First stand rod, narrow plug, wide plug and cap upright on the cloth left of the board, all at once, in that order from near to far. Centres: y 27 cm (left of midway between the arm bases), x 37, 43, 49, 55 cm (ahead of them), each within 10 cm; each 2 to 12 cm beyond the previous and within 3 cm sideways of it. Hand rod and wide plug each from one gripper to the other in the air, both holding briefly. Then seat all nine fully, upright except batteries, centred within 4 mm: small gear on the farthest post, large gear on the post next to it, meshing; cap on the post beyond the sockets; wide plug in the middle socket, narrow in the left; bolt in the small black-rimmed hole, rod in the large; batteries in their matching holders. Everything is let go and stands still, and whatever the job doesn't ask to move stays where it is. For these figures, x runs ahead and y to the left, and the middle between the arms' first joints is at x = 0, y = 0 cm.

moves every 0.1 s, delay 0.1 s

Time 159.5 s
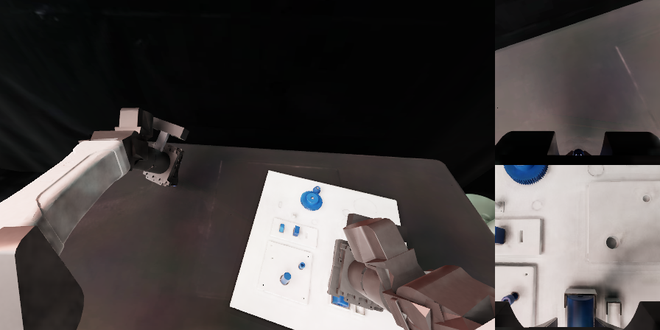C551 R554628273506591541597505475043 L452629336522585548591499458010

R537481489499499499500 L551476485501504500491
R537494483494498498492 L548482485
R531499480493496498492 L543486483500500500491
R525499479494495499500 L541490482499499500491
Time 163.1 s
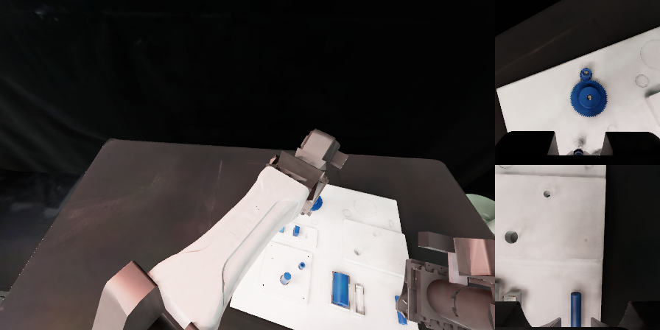C551 R586629263509594534597499478034 L536623317534584543579499439010

L502512497
L503509498
L502506499
L501503500
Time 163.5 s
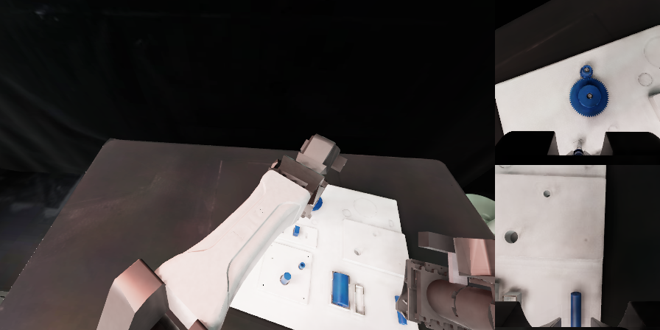C551 R586629263509594534597499478034 L536626316532585542580499440010

hold
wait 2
R500505500 L499503500
R500509501 L500506500
R500509501 L500507499
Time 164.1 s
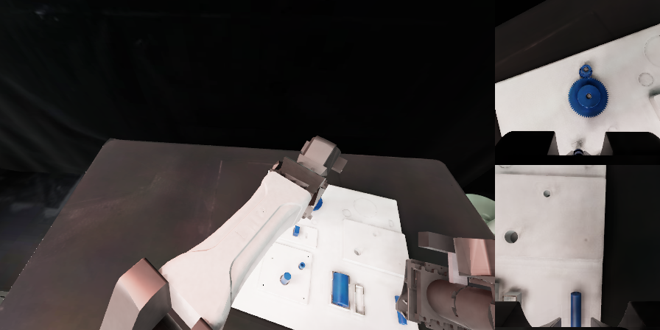C551 R586629263509594534597499478034 L536627316532585542580499440010

R500512501 L500505500
R500515499 L500504500
R500516498 L500502501
R500517497 L500503500
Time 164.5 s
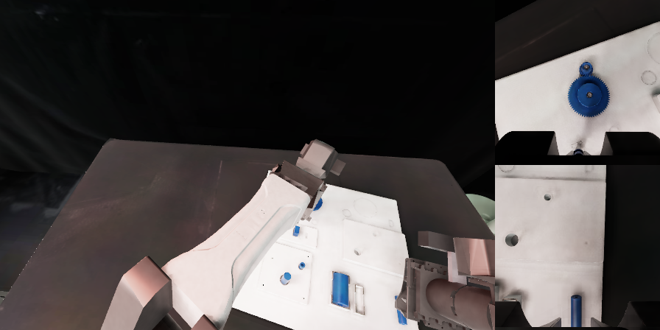C551 R586630264509593536597499478034 L536629316532585542580499440010

R500516498 L500502500
R500515498
R500515498
R500513498
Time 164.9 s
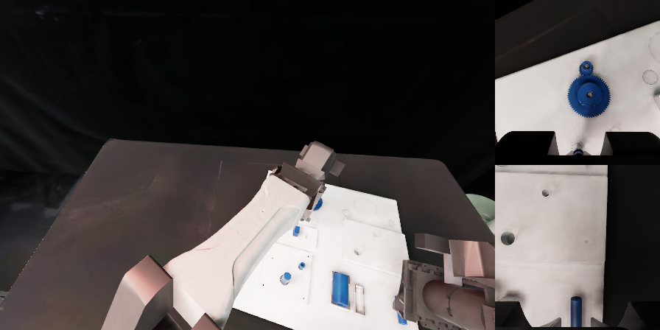C551 R586632264509593535597499478034 L536629316532585542580499440010

R499511498
R499510498
R500510497
R500509497
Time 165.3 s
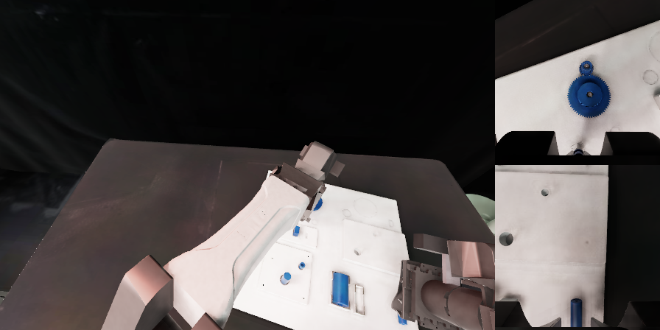C551 R586633264509593535597499478034 L536630316532585542580499440010

R500505498
hold
hold
hold
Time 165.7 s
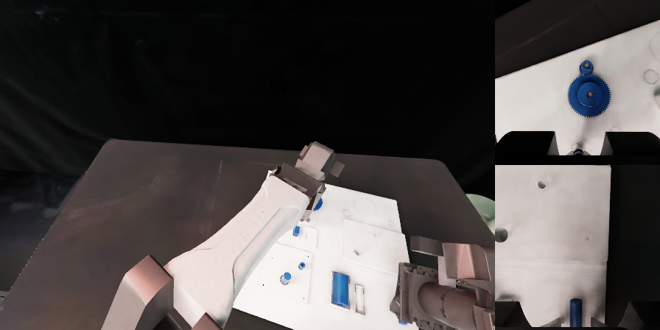C551 R586635263509594534597499478034 L536630316532585542580499440010

hold
hold
R500500499499500501465 L500500500
R500500499499500501465 L500501500
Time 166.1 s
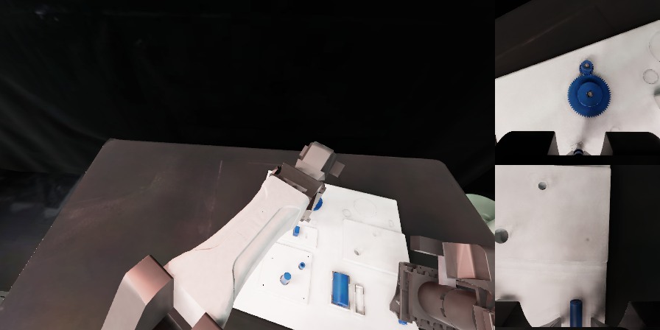C551 R586634263509594534597499478028 L536630316532585542580499440010

R500500499499500500478
R500500500500500500489 L500502500
R500500500500500500489 L500502501500501501491
R500500500500500500489 L500503501
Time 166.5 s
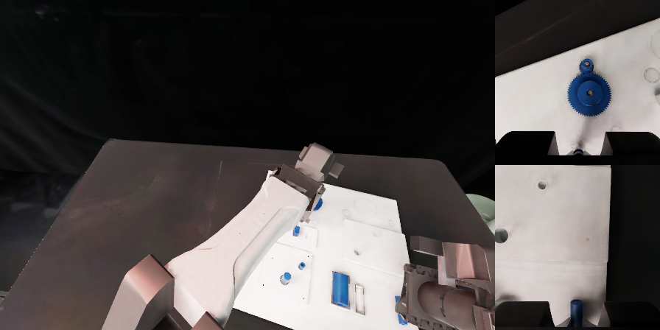C551 R586635263509594534597499478011 L536630316532585542580499440010

L500504500
L500506500
L500505500
L500505500
L499505500
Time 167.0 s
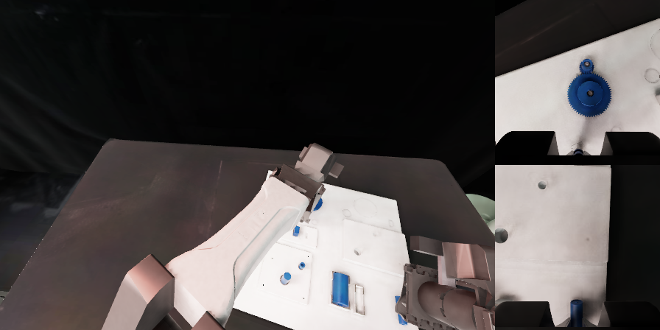C551 R586635263509594534597499478011 L536630316532585542580499440010

L500505500
L500505500
L500504500
L499503500
hold
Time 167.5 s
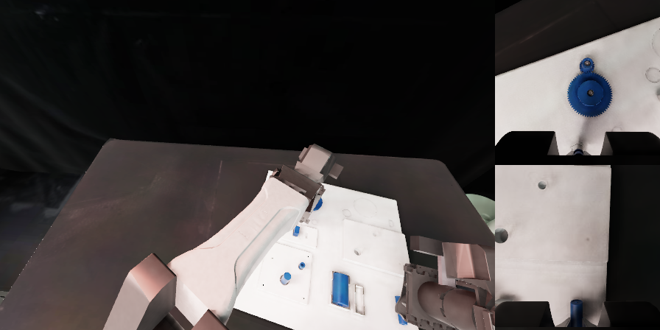C551 R586635263509594534597499478011 L536631316532585542580499440010

hold
hold
R497486500 L500496500500500500540
R495473500 L500492500501500499540
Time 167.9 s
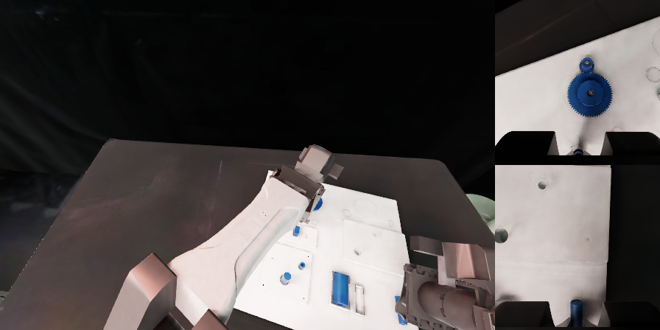C551 R586635263509594534597499478011 L536631316532585542580500440012

R481469504500501501490 L500482501503499497537
R469470509 L500472502504499496515
R460477508 L501464502506499495500
R459485505500504500490 L490454500506495495500
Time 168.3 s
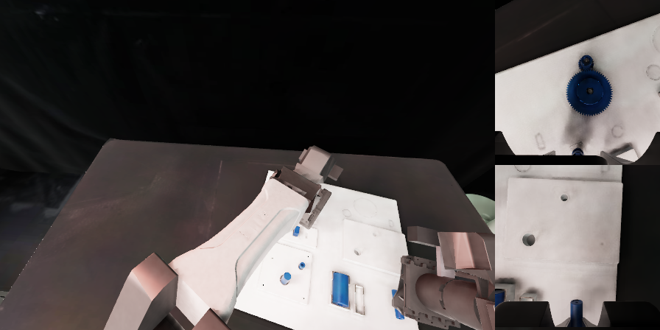C551 R579628266506594535598501480011 L536632315532585541580500440052

R461490505499507499490 L478447496506490495500
R469494506499507499490 L476447496505489495500
R482501505500507499490 L470451495505487495524
R493507503501507498490 L463459495504486495524
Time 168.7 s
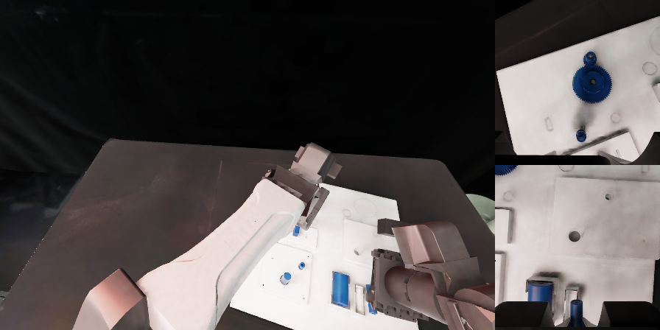C551 R566626267505594534598502480011 L532625312530584545582500443056

R497511503501505498490 L454467490502486497513
R499510503501504498490 L467471495503489497500
R499508502 L470469497504490496500
R500503503 L469468495504490495500
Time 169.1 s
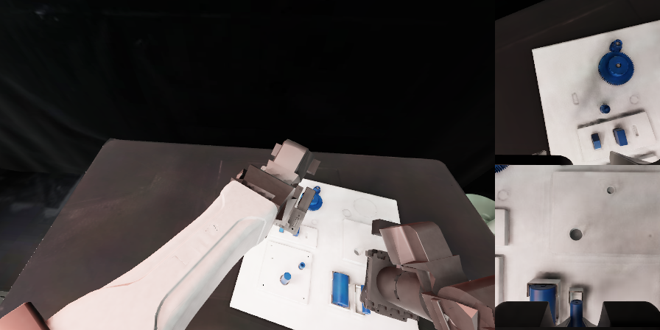C551 R565628267507594532597501476011 L520621309525585547588501452074

R500501503502501498490 L460468490503489496500
R500501503 L470469494504491496500
R499501502 L469468495505491496500
L467471492504491496500
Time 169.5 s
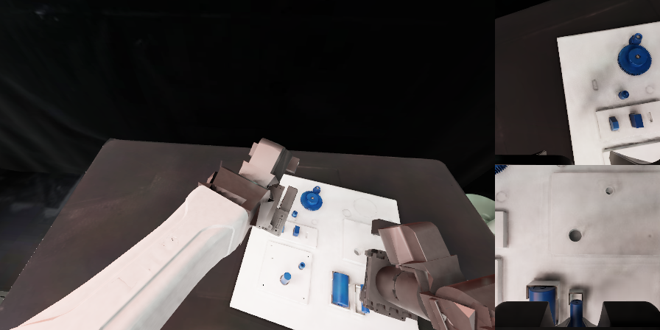C551 R565628267508594533597501475011 L509617306521585549591501459074

L459474487502491497500
L469475492503492497500
L468474492503492497500
L467475488503493497500
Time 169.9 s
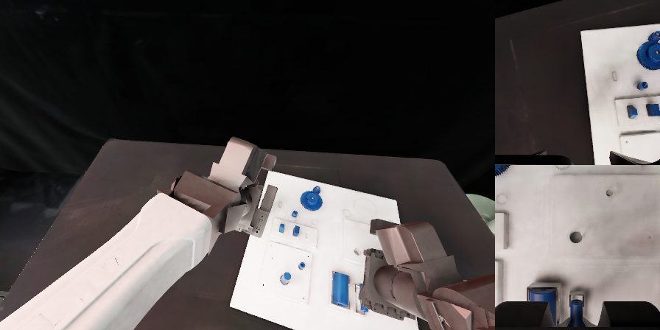C551 R565629268509594534597500474011 L499614304518584551594501466074

L459476484502492498500
L469477487502493498500
L467477488502493497500
L466479486502494498500
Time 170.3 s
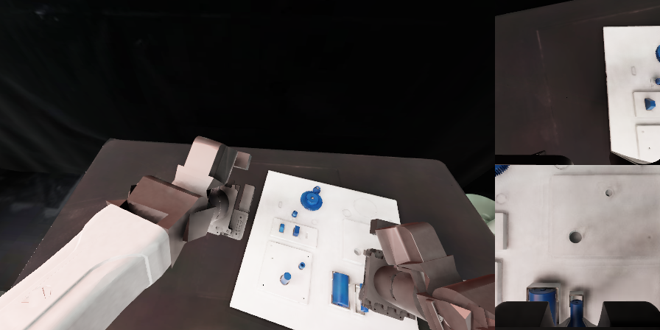C551 R565629268509594534597500474011 L488611300514584553596501473074

L459481481501493498500
L469481485502495498500
L470481486502495498500
L469482484502495498500
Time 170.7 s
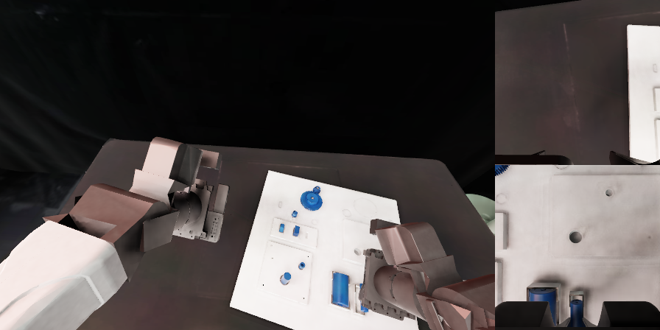C551 R565629268509594534597500474011 L477608297509584554598501481074

L463483481502494498500
L470484484502495498500
L474484485502495498500
L479486487502496498500
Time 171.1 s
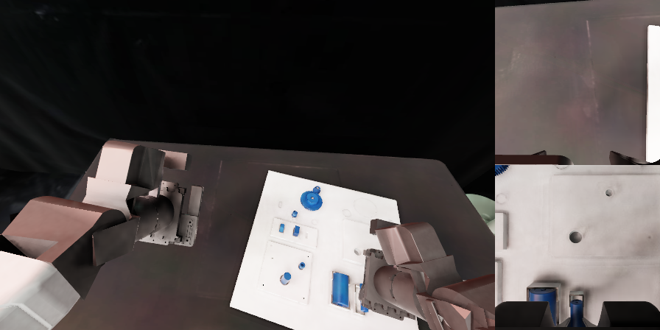C551 R565629268509594534597500474011 L466606294505583555599502489074

L479488485501496498500
L479488485501495498500
L485487488501497498500
L489488489502498498500
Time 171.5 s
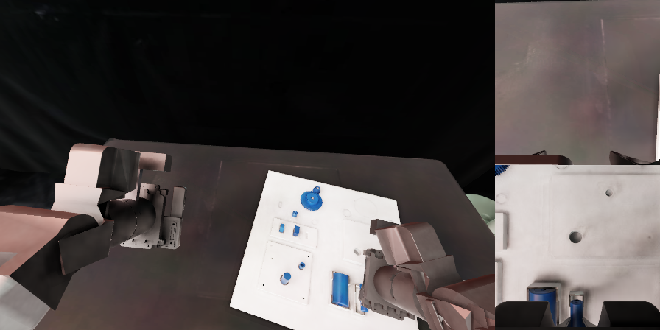C551 R565629268509594534597500474011 L460605292502583556600502494074

L492490490502498498500
L491490490502498498500
L491489490502498498500
L491489491502498498500
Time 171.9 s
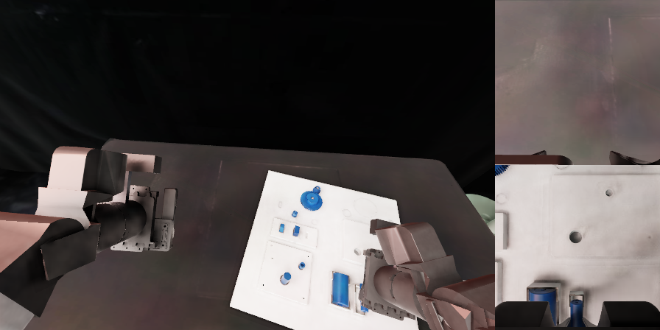C551 R565629268509594534597500474011 L457605290501583556600501496074

L492489490502498498500
L494490491502499498500
L497490491
L499490492
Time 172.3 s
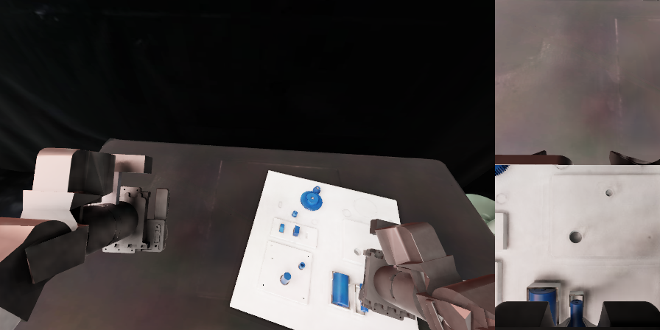C551 R565629268509594534597500474011 L454605290500583556600501499074

L500490493
L500490493
L500490493
L500492494
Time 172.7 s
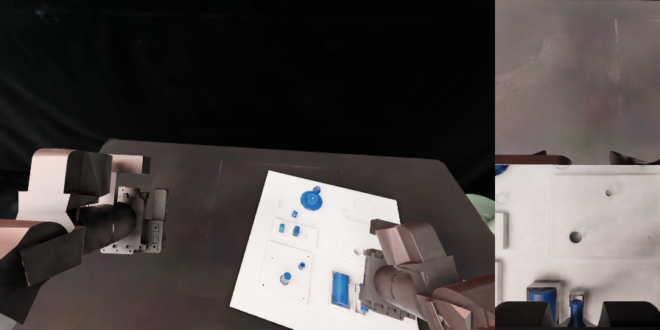C551 R565629268509594534597500474011 L454604289500583556600501498074

L501495496
L501500498
L500503499
L500502500
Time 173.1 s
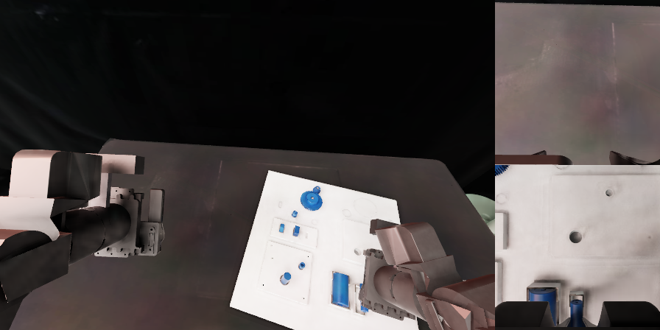C551 R565629268509594534597500474011 L454602288501582558600500498074

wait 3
R500502499
R500503499
R500504499
R500504501
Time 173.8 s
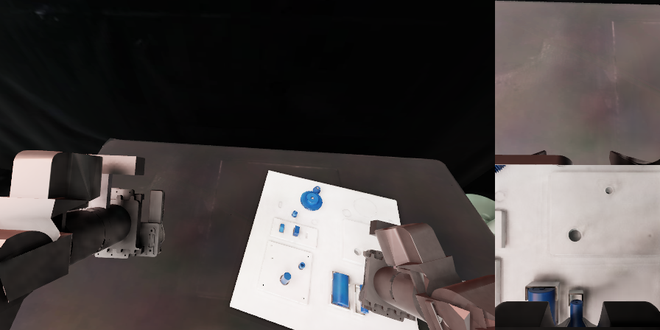C551 R565629267509594533597499474011 L454602287501582557600500498074

R499504502
R499503503
R499503504
R499502505
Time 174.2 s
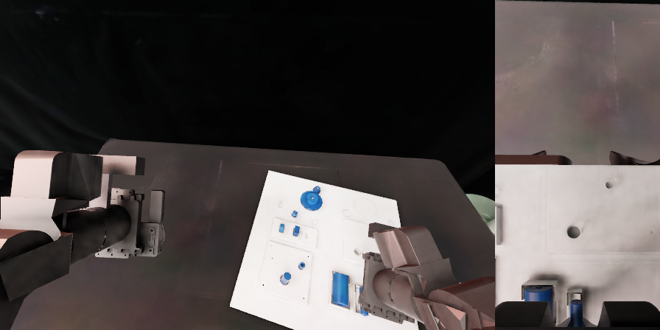C551 R565631266510594532597499474011 L454602287501582557600500498074

R499502505
R499502504
R499502504
R499502504
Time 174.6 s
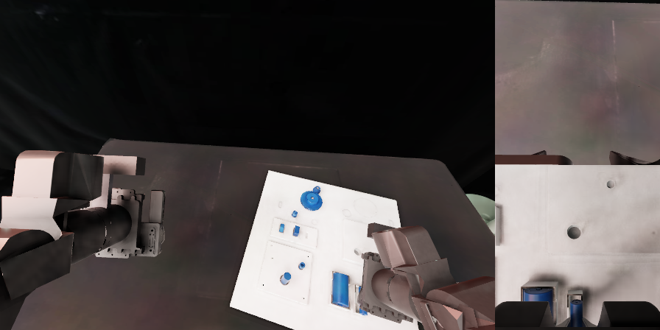C551 R565631267510594532597499474011 L454602287501582557600500498074

R499502504
R499503503
R499503504
R500504503
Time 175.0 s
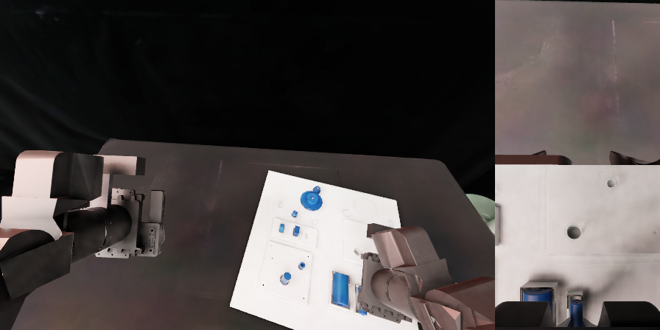C551 R565632267510594532597499474011 L454602287501582557600500498074

R499503503
R499503503
R500503503
R500503503
R500502503
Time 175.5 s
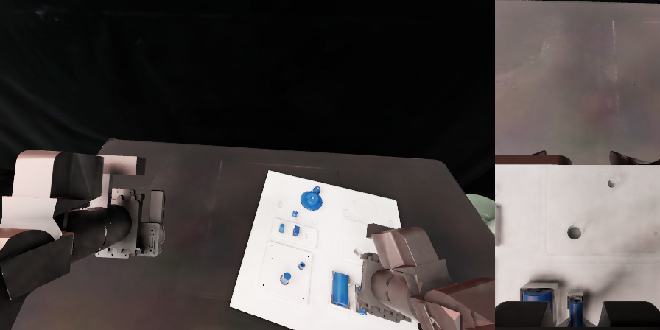C551 R565632267509594533597499474011 L454602287501582557600500498074

R500501502
hold
R500498501
R500498501
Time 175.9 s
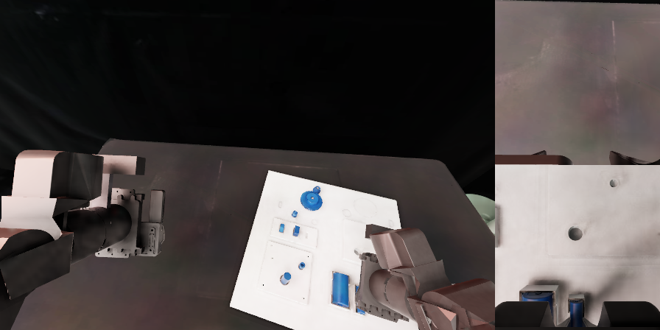C551 R565633267509594533597500475011 L454602288501582557600500498074

R500498501
R500498501
R500498501
R500498501
R500498501
R500498501
R500501501
R500504501
R500504501
R500503502
R500503501
R500503502
R501504501
R500503501
R500503501
R500503501
R500503501
R500503501
R500503501
R500503501
R500503501
R500498502502500500514
R500492503504500501510
R500479506510499502510
R503467508515499501500
R510454516517495499540
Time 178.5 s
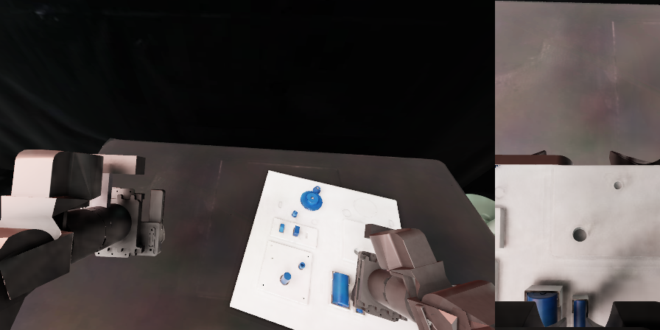C551 R564632268507593536597502475022 L454602288501582557600500498074

R518448523515491497540
R527447528511489495540
R530445530509487494519
R528450524506486494505
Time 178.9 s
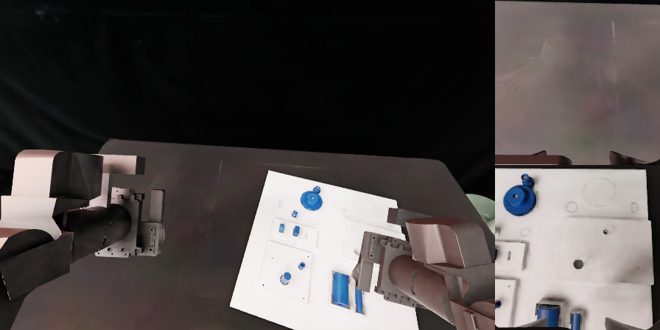C551 R569618277506585552598505481071 L454602288501582557600500498074

R524459517502485495500
R519470508499486496500
R515476503498486496500
R508485496497489498500
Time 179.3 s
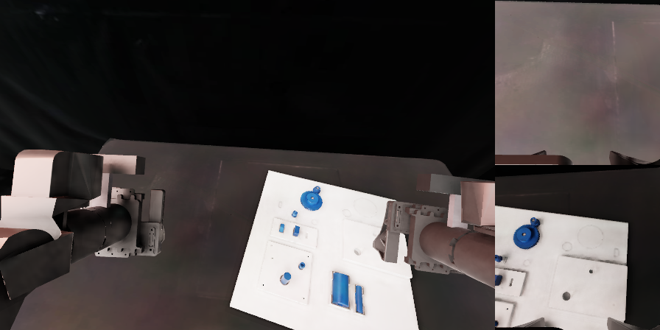C551 R577606287504580560600501491073 L454602288501582557600500498074

R503490493497492499500
R501495490496495500500
R501495490496497500500
R501495491497499500500
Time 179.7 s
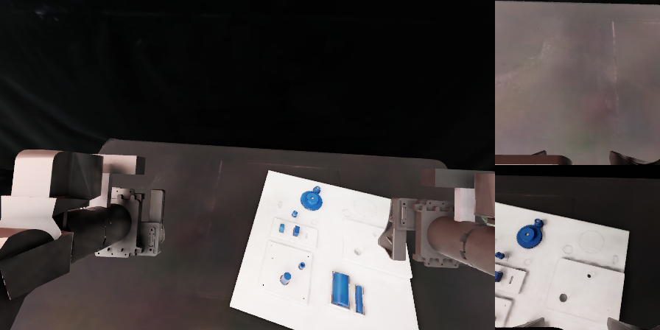C551 R578604288501580560600500498073 L454602288501582557600500498074

R502494492
R501494494
R501495495
R500496496
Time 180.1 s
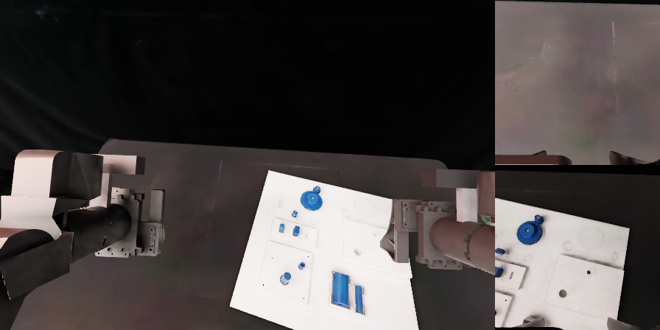C551 R578603287501581558600499499073 L454602288501582557600500498074

R500497497
R500497499
R500496500
R500496501
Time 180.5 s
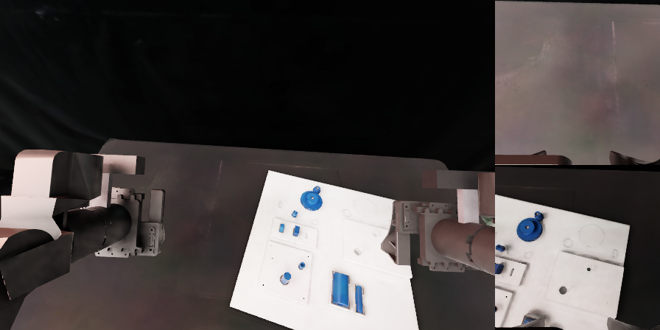C551 R578603286501582557600500499073 L454602288501582557600500498074

R500498501
hold
hold
hold
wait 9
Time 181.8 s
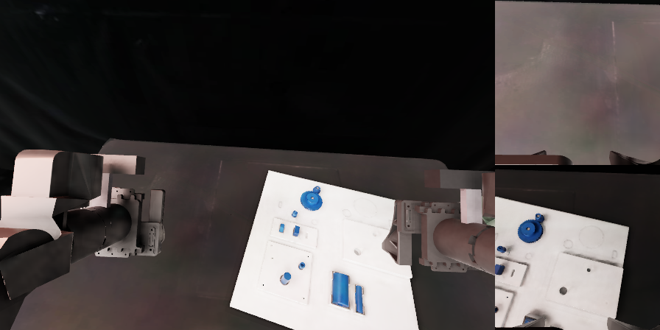C551 R578602286501582558600500499073 L454602288501582557600500498074

hold
hold
hold
hold
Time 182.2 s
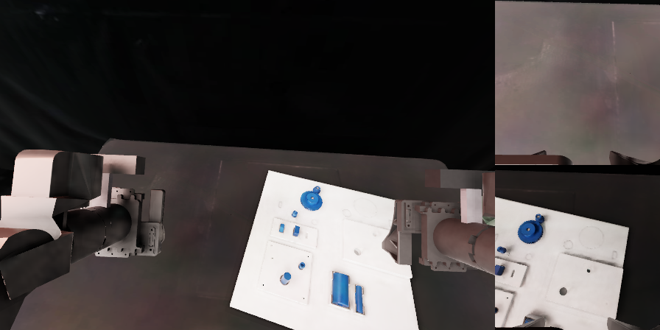C551 R578602286501581558600500499073 L454602288501582557600500498074

done
